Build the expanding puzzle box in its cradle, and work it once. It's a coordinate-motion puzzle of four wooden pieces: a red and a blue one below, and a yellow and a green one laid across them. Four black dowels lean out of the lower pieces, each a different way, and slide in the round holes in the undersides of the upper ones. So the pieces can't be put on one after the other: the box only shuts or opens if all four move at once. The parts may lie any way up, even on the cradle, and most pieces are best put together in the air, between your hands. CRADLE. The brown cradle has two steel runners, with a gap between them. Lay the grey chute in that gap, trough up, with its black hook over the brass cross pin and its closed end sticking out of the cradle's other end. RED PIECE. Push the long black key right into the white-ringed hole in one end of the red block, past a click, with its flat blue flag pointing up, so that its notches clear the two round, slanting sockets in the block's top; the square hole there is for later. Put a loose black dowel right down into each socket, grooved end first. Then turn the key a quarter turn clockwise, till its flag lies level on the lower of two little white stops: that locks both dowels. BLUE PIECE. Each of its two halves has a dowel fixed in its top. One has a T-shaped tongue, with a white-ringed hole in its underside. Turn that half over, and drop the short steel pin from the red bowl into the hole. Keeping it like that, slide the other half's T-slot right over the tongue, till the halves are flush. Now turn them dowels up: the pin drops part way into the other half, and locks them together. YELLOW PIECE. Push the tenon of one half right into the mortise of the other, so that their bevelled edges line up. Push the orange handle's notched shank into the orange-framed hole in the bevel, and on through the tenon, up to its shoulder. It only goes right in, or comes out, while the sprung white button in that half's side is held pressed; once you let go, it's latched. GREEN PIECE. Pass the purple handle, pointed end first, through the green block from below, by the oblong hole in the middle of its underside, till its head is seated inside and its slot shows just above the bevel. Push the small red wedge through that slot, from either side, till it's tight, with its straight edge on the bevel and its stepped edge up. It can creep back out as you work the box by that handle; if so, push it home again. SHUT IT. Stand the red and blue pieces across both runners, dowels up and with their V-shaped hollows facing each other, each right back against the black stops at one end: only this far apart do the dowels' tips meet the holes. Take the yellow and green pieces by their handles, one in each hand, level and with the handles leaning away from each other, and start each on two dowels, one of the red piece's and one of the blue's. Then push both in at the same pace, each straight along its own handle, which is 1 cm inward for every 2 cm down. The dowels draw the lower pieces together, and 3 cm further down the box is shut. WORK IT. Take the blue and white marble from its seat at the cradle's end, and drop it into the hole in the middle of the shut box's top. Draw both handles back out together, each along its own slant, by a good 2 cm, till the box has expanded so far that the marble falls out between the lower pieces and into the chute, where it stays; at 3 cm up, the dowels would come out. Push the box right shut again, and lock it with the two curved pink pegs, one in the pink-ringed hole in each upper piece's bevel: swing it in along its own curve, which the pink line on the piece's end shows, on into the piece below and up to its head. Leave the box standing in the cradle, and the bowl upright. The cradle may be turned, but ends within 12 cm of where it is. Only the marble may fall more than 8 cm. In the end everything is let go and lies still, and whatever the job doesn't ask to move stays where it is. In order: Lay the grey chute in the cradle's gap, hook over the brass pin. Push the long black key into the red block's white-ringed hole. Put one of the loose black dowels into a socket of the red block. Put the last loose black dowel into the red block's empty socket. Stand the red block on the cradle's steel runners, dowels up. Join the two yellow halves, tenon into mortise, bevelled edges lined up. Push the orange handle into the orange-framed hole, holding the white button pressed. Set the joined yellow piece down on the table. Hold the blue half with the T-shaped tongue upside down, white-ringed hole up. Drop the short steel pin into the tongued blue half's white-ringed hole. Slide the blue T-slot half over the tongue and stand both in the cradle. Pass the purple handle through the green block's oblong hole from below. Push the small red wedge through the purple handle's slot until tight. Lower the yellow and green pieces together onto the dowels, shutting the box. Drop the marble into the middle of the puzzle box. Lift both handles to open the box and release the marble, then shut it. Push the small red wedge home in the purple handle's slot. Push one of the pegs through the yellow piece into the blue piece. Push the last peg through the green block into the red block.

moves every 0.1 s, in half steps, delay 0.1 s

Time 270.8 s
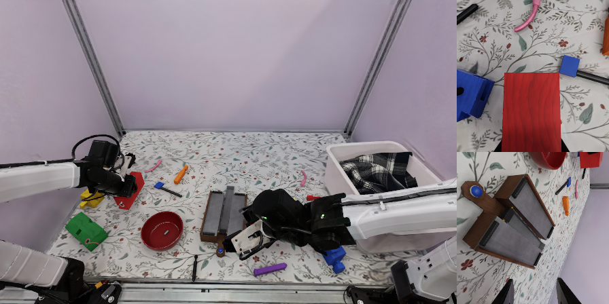C540 R508632333449565557455424547042 L414646371509585552598500483036

L569420533539548517490
L571416533544548517490
L570416532547548515490
R500496500497502502500 L572416526547548515490
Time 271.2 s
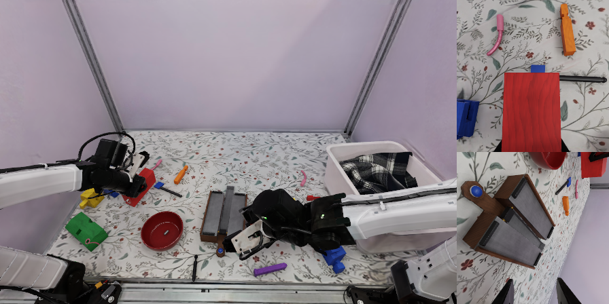C540 R508632333449565557455424547042 L423641371517580557591509460036

R501494502496504505500 L572418522547546515490
R500486500491506512540 L572422515547546515490
R499478498485506518540 L572424510549546514490
R494466494478508526537 L570422507549544514490
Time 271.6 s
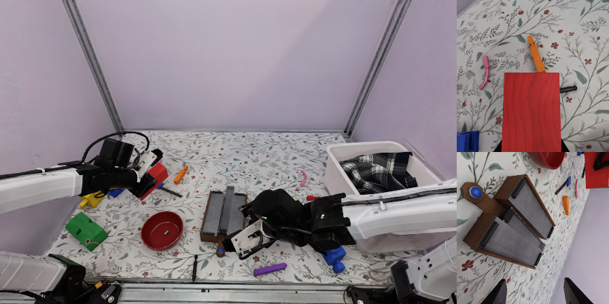C540 R508632333449565556457424549069 L434635371527573563578522441036

R495454491471510534513 L571418504551544513490
R494446490468512541508 L573412500554542511490
R491444489465512545500 L574410497553542509490
R490444487464512546500 L573410491555540508490
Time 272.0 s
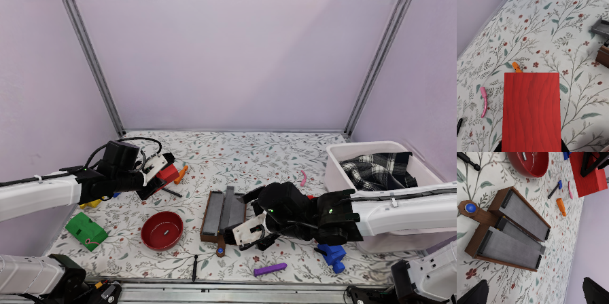C540 R508627332442563552471424559093 L444631369537566566560537429036

R489446485462512547500 L572406490557540507490
R488444486462512547500 L569406484556538505490
R488442486461512549500 L569404480558538505490
R486440487461512549500 L568400478558538502490
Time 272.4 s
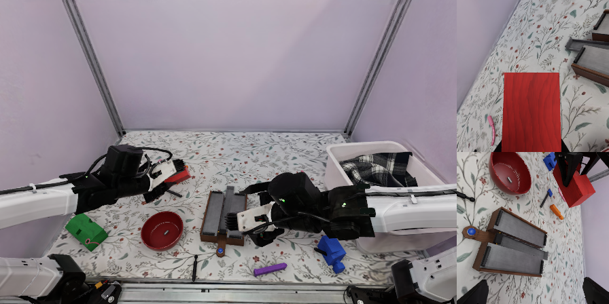C540 R507620331434559546489431572093 L454625364548557567541553426036

R486438487462514551500 L567400472560538501490
R486440487462514551500 L564398467559536499490
R488440486462512551500 L564394462560536496490
R488442486462512551500 L561392457562534495490
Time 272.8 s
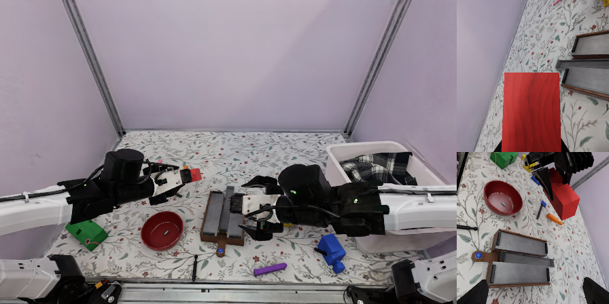C540 R506613330426552543506441581093 L462619359559548565525566429036

R488444484461512549500 L557390454562532493490
R489444485461512549500 L552390450561532491490
R489444485464512550500 L549388448562530488490
R490444487464512550500 L543388446561528486490
